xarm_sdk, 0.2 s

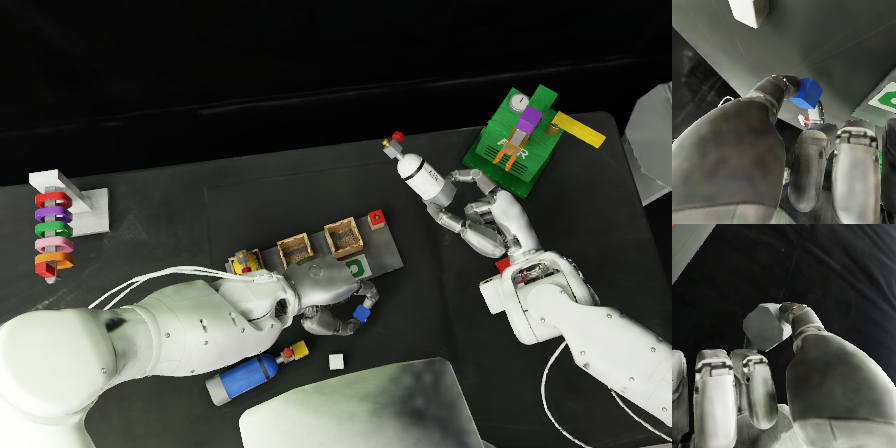R 473 -189 176, 52 82 -24, -76 57 30, 40, tips -55 -70 201, -52 -120 200, -27 -76 100, -7 -79 93, 14 -82 85. L 347 -49 42, -29 -42 -86, 78 -63 4, 19, tips -43 82 193, -44 110 194, -26 77 98, -6 78 94, 16 80 88. Camera 170 25 1028, 32 -6 -94, -18 -98 0
right.set_servo_cartesian([473.4, -189.4, 176.0, 128.5, 67.7, -176.3])
right.set_gripper_position(357)
right.move_thumb(-55.1, -70.1, 200.6)
right.move_index(-52.3, -120.3, 200.2)
right.move_middle(-27.4, -76.1, 99.8)
right.move_ring(-7.0, -78.7, 92.6)
right.move_little(13.9, -82.0, 84.5)
left.set_servo_cartesian([347.3, -48.6, 41.8, 177.3, 30.6, 49.6])
left.set_gripper_position(163)
left.move_thumb(-43.4, 82.0, 192.8)
left.move_index(-43.9, 110.3, 194.3)
left.move_middle(-25.8, 77.2, 98.5)
left.move_ring(-5.5, 78.3, 94.0)
left.move_little(15.9, 80.4, 88.2)

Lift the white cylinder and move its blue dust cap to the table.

right.set_gripper_position(0)
right.move_index(-52.2, -120.1, 200.2)
right.move_little(13.9, -81.9, 84.6)
left.set_servo_cartesian([347.2, -48.6, 30.7, 177.4, 30.6, 49.6])
left.set_gripper_position(0)
left.move_thumb(-43.5, 81.7, 192.9)
left.move_index(-43.8, 110.2, 194.3)
